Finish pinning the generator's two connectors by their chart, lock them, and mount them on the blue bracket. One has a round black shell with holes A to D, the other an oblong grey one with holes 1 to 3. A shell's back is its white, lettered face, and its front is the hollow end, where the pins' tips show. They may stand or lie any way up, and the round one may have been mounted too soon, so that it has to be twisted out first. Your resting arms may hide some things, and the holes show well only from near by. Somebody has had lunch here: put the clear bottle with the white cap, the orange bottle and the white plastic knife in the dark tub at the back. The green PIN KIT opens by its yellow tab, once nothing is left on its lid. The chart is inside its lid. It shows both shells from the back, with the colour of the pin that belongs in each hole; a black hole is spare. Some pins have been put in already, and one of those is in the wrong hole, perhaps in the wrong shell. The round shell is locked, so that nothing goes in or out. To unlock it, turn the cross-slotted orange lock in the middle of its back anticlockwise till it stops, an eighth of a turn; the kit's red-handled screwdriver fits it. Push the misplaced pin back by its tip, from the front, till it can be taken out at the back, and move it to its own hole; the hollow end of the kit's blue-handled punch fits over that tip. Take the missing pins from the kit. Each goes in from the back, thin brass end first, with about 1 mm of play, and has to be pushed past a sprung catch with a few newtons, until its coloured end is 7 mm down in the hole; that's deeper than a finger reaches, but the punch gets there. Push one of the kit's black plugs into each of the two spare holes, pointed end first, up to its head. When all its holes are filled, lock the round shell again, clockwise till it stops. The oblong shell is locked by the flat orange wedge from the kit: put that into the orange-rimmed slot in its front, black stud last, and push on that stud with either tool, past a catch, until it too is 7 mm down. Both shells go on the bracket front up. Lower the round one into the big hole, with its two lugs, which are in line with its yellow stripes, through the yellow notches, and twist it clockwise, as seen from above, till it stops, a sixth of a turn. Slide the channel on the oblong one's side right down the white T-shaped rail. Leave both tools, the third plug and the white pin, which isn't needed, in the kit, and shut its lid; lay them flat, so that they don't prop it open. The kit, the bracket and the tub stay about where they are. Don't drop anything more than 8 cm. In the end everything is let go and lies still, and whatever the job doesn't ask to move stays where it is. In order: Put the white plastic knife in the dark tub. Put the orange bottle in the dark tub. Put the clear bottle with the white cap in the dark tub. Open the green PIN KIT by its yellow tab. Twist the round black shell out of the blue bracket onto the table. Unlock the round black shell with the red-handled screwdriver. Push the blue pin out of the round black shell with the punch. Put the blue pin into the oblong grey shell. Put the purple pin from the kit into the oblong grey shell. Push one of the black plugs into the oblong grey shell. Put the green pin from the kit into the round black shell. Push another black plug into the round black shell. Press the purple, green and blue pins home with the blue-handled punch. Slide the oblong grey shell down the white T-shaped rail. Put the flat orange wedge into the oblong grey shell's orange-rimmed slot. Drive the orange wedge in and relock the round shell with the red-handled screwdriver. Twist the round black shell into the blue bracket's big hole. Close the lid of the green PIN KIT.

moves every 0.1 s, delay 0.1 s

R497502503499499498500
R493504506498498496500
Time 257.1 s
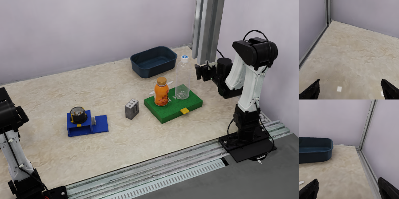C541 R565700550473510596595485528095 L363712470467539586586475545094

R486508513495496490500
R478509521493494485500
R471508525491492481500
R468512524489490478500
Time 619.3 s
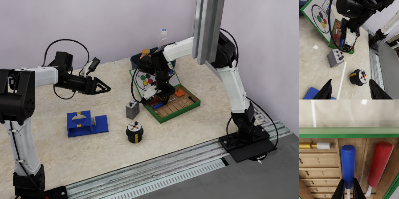C541 R518728507507600505445500584015 L461688482587543523546441434057

R500500500499499500513 L494461485476490486500
R500500500499499500512 L494460484476491487500
L494462483475492487500
R500486500 L494465482474492487500
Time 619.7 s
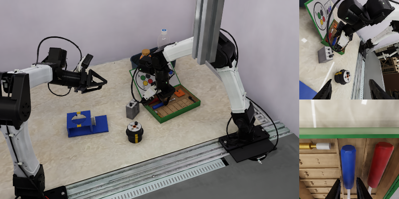C541 R518728507508600505445500584027 L459679479590538523544423454057

R500473501 L494463483475492487500
R498462501500501501500 L495461483476493487500
R496453501501502502500 L495461482476493487500
R492458497502508504500 L494462482476494487500
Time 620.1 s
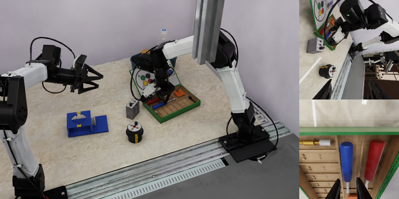C541 R518724507508600504445500584027 L457672475592533522538410478057

R489464494503514505500 L494462481475494487500
R483472490504520507500 L494462480475494487500
R477475489504524510500 L495463479475494487500
R474477490504527512500 L495463479475495487500
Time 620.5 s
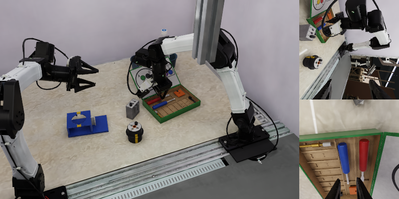C541 R514718506506600505454498589027 L455665471593528522528404503057

R472478491504529513500 L495465478475496487500
R469478492504530514519 L495468478474496488500
R467478492504530515519 L495470479475497489500
R465480491503530516532 L497474482480498491500
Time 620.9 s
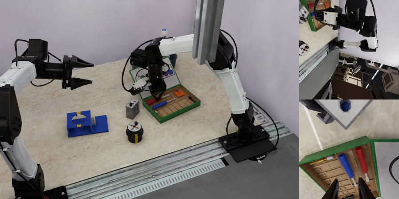C541 R508716502502600508477493597039 L453657466595523521516405527057

R466481490502531516520 L498477485485499492500
R465481490501531516530 L499483489491499495500
R464481489500531517518 L500486492495500496500
R465482489499529517512 L500489494498500498500
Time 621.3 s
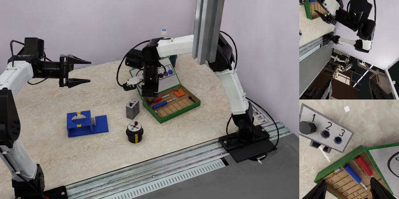C541 R501713499495599511503490599076 L452653463596520520510409541057

R468485489498527516500 L500491496
R472486492498523514500 L500492497
R474485493498520513500 L500492496
R475485495498516512500 L500492497
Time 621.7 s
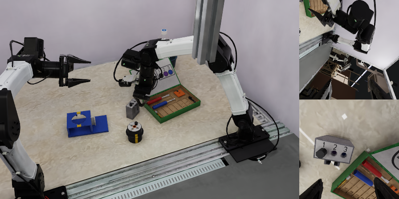C541 R495712495488599512527491596081 L452652463596519520509410543057

R477487495498514511500 L499493497
R479488495498512510500 L499495499
R480490495498511509500 L500497500
R480489495498510509500
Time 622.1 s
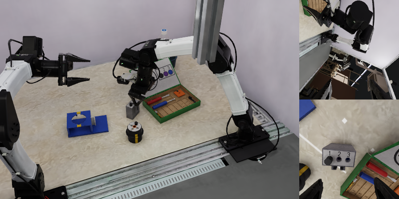C541 R491710494484598513539494592081 L452650462596518520508410543057

R480489494498510509500
R482489496499507508500
R485490497499505507500
R486490499500503507500
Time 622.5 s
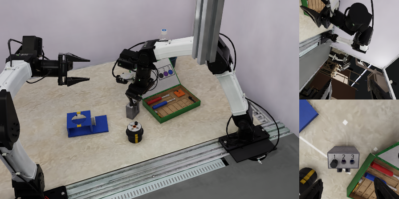C541 R489710492483598513546497589081 L452650462596518520508410543057

R487491500500502506500
R488491500500501506500
R489491500500501506500
R490492500500501505500
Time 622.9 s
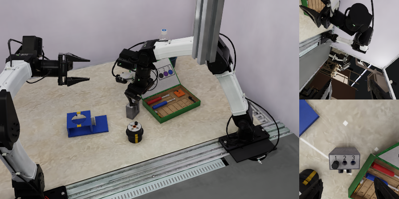C541 R488710492481597513547497588081 L452650462596518520508410543057

R492493500500501504500
R495494500
R498497500
hold
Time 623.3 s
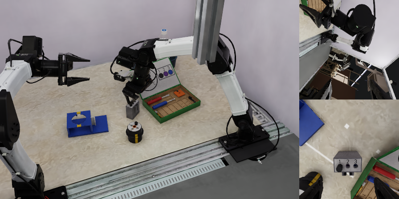C541 R486708492477597513548499588081 L452650462596518520508410543057

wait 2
R501503500
R500507501
R498516503
R497523504
R499525504
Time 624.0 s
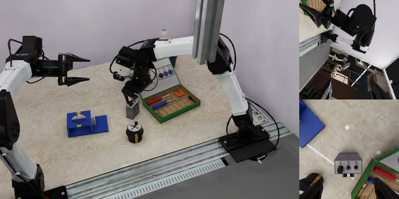C541 R485708492475596514548500588081 L452650462596518520508410543057

R501530503500500497500
R501528504500500497500
R501526504
R501523504
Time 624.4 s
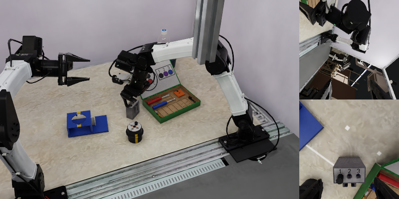C541 R483713493475596514548500588081 L452650462596518520508410542057

R503520503499499497500
R505520503499499497500
R505520503499499497500
R505521503500500496500
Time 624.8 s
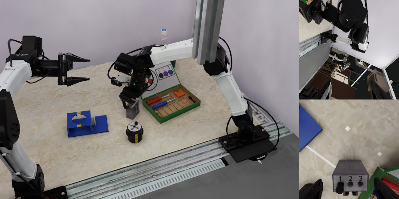C541 R482715493474596514548500588081 L452650462596518520508410542057

R506520504500500496500
R506519504500500496500
R507516503500499497500
R507514503500499497500
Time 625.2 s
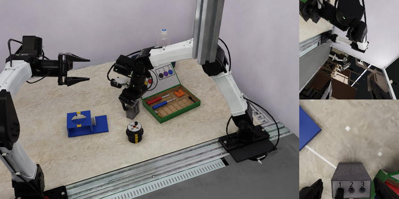C541 R481717493474596513548501588081 L452650462596518520508410542057

R508514502499499496500
R508512502499500496500
R508511503499500496500
R508511503500500496500
R508510503500500497500
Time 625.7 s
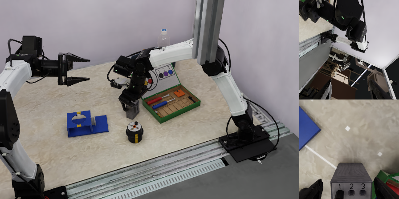C541 R481718493475596513548500588081 L452650462596518520508410542057

R507509501500499497500
R504505501500499498460
R500501502500500500460
R500499502500500500460
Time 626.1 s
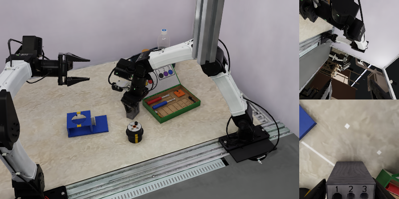C541 R483721493478597513547499588064 L452650462596518520508410542057

R500499502500500500460
R500499502500500500460
R499499502500500500460
R500499502
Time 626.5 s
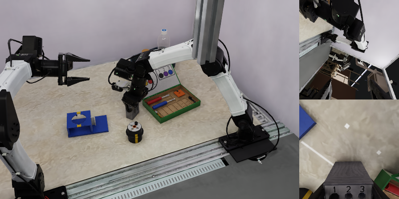C541 R483721493478597513547499588058 L452650462596518520508410542057

R500499502
R499499502
R499499502
hold
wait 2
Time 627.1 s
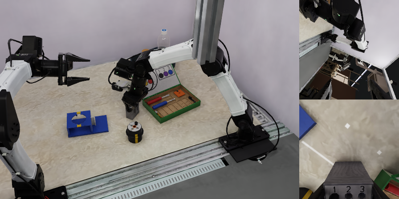C541 R483721493477597512547500588058 L452650462596518520508410542057

hold
hold
hold
R500487500
R500476500
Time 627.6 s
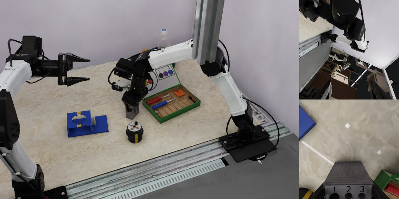C541 R483721493478597512547500588058 L452650462596518520508410542057

R499465499501500502490
R497458497502500503490
R492461494505499508490
R486462492508499513490
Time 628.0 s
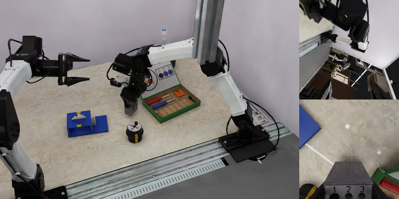C541 R481715494477597512547500588058 L452650462596518520508410542056

R480462490511499519490
R471457485514498526490
R467451481514498531490
R463446482515499535490
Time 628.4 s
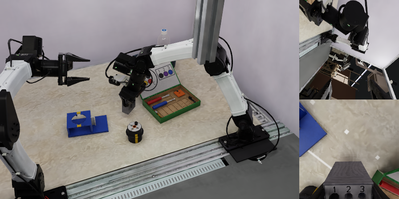C541 R478713492469593518545498589058 L452650462596518520508410542056

R465442483514500537490
R466439484513502539490
R470435482511502540490
R473431481510502541490
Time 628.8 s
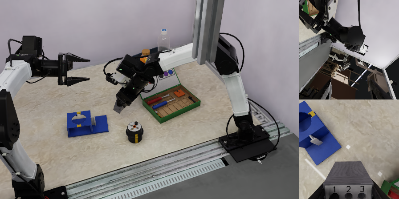C541 R472706487448581527543498590058 L452650462596518520508410542056

R479427479509502542490
R483424478508503543490
R490421477506503543490
R494419477505503544490
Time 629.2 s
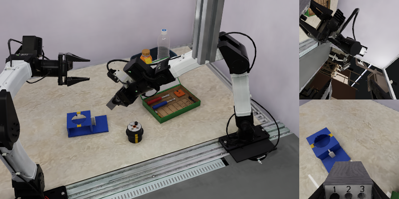C541 R469697481429562532543502590058 L452650462596518520508410542056

R496429484503503536490
R502428484501503537490
R507428482500503538490
R518427478499502540490
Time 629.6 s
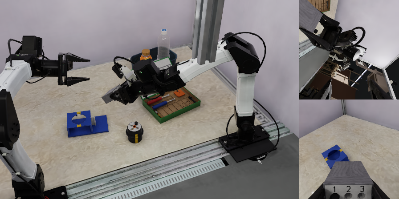C541 R468687477416542535542509590058 L452650462596518520508410542056

R523423475498502542490
R517429482498502536490
R522428484497502537490 L503501500
R527431485496502537490 L507501500
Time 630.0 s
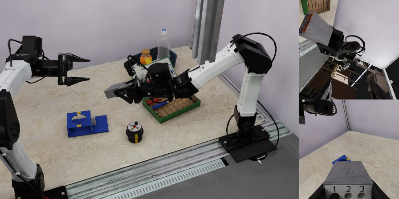C541 R473677472409521536539518590058 L452650462596518520508410542056

R527443486496501531490 L507502500
R533441485494500533490 L516504501
R535439487493500534490 L521506501
R534447488494500530490 L520505500
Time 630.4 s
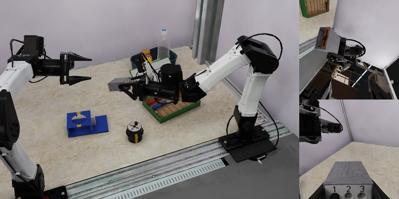C541 R478669469407504537536527589058 L454651463596518520508409541056

R530451489494499527490 L522503502
R524455492495499524490 L521501503
R522463493495499520490 L521502503
R519469493496499517490 L519502503
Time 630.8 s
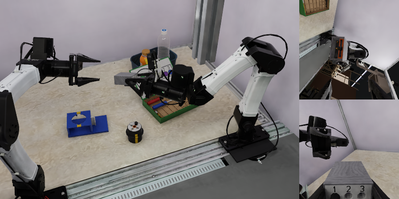C541 R484662468408491538533534588058 L461652464596519519509410542056

R516472492496498514490 L515502504
R514474493496498513490 L514504503
R513475493497497511490 L512505503
R513476493497497511490 L512507503
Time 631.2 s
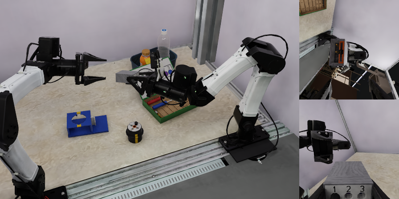C541 R485661468408488538532536588058 L466652464596518520509409541056

R513477493497497511490 L508507503
R511479493497497510490 L509508503
R506485495498498507490 L509510503497500500500
R502494497499499503490 L509510502497500500500
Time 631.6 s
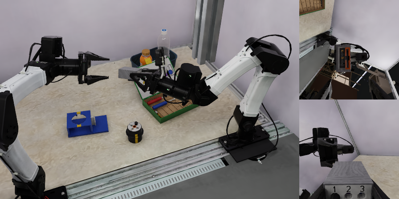C541 R488655466409481537527541587058 L468651465596518521508409540056

L506510502497500500500
R499504500 L504509501497499500500
R499504500 L503508501
R499504500 L503509500497499500500
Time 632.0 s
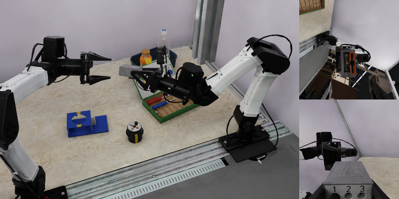C541 R489654466409479537526542587058 L470652466596517520508409540056

R499504501 L503508500
R499504500 L502507500
R499503500 L501503500
R499503501
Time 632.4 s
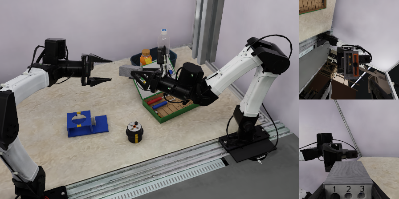C541 R489654466409479537526542587058 L470653465596518520508410542056

R499503500
R499503500
R499502500
hold
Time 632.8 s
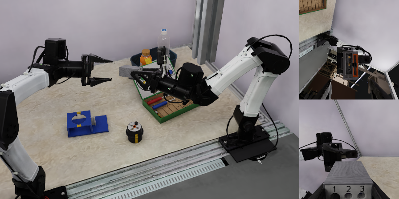C541 R488654466409480537526542587058 L470654466596518521508410542056

hold
hold
hold
hold
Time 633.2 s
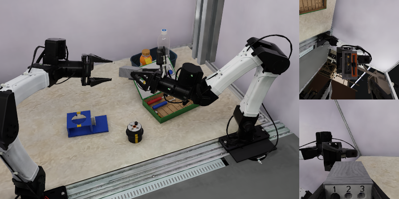C541 R488655466409480537526542587058 L470654466596518521508410542056

L503501500
L506501501
L515503503
L520503505
L518502506
L516501507
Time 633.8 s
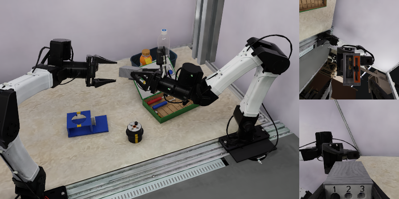C541 R488655466409481537526542587058 L475655465596519519509410543056

L512498508
L512497507
L511496506
L507495506
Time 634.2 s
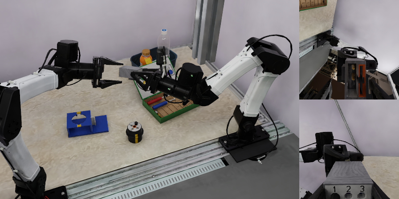C541 R488655466409481537526542587058 L479657466596519519509411544056

L506493506
L507493506
L508493505
L508492505
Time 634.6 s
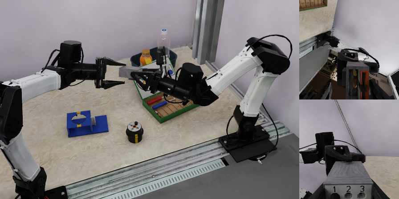C541 R488655466409481537526542587058 L482658467596520519509411544056

L506490505503499499500
L503489505503499499500
L501488504503499499500
L501487504503499499500
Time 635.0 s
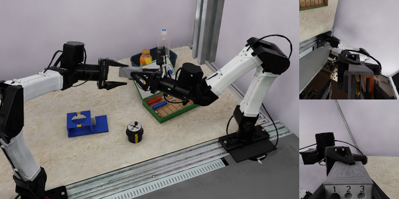C541 R488655466409481537526541587058 L483659467596520519510411545056

L501487504503499499500
L501487504503499499500
L501489503
L500493501
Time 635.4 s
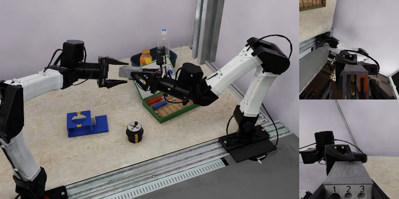C541 R488655466409481537526541587058 L483657468596519520509410543056

hold
L500500500500500500460
L500500499500500500460
L500500499500500500460
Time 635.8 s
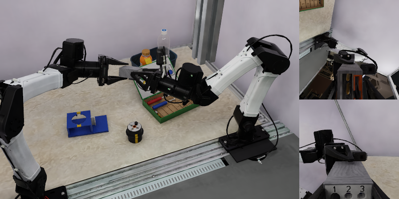C541 R488655466409480537526542587058 L484656468596519521509410543037

L500500500500500500469
L500500500500500500469
L500500500500500500469
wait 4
R500500500500500500525
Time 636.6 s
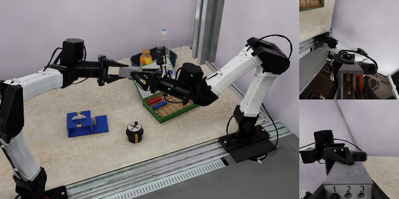C541 R488654466409480537526542587058 L484656468596519521509410543032

R500500500500500500525
R500500500500500500524
hold
hold
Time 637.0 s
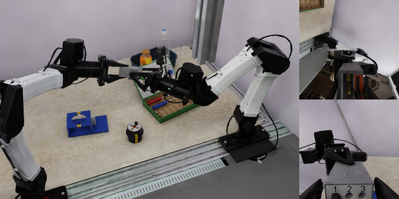C541 R488654466409480537526542587082 L484656468596519521509410543032

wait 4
R503502499
R507503497
R518506493
R529509489
R537513495499501497500 L495505501502500506490
R538513502499503495500 L489511504503499512490
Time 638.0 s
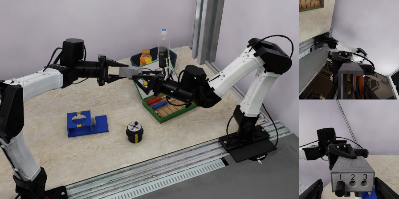C541 R492656462408481535525542587082 L484656468596519521509410543032

R530519520497505490500 L484517506506499519490
R523532531496506483500 L480523509508498524490
R513537527496505482500 L483524506506499520490
R509544532495505479500 L480528506505498521490
